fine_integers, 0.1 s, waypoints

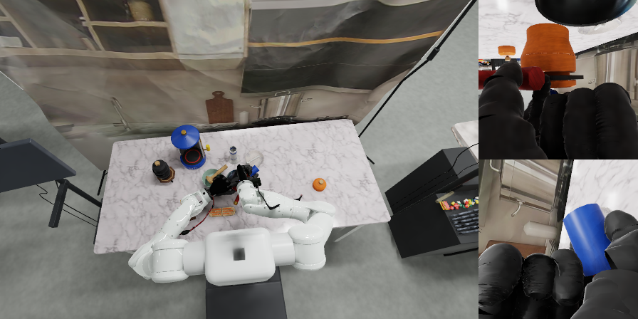R 446 -108 191, 38 -67 -63, -87 -49 -1, 34, tips -2 -135 202, -9 -170 190, -12 -132 120, 20 -127 119, 24 -145 107. L 379 -10 143, -13 -78 -61, 80 -44 40, 20, tips -10 141 207, -4 164 191, -15 134 118, 3 130 109, 11 131 104. Camera -125 -11 1367, 48 -2 -88, -9 -100 -3
44610,-10756,19098,21599,-12720,10283,3351,-185,-13546,20225,-918,-16952,18991,-1173,-13211,12011,1999,-12700,11917,2408,-14467,10720,37933,-968,14338,20877,9826,-6531,2026,-951,14074,20741,-425,16403,19105,-1480,13416,11772,329,13008,10945,1104,13130,10423

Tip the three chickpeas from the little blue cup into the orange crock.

44588,-10714,19073,21589,-12688,10321,0,-248,-13626,20205,-941,-17000,19016,-1173,-13211,12011,2001,-12701,11921,2408,-14467,10720,37921,-950,14338,20923,9816,-6523,0,-1093,14114,20748,-467,16477,19151,-1477,13415,11774,331,13008,10947,1104,13130,10423
